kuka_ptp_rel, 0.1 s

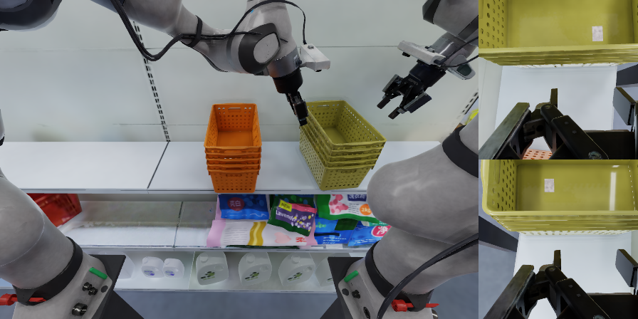R joints -18 2 -11 -123 25 105 44, 449 -505 242, -6 50 -86, 99 11 0, 62. L joints -29 23 -27 -104 -3 144 -146, 415 -225 242, 5 -40 -91, -99 -12 0, 62. Camera -205 -51 628, 74 2 -67, 2 -100 -2

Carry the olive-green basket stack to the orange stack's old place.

R: PTP_REL {A1 0.06, A2 1.54, A3 0.75, A4 -1.43, A5 1.08, A6 2.85, A7 -0.98}
R: GRIP(61.3)
L: PTP_REL {A1 -1.17, A2 2.61, A3 0.99, A4 0.77, A5 0.74, A6 1.86, A7 -0.23}
L: GRIP(61.4)
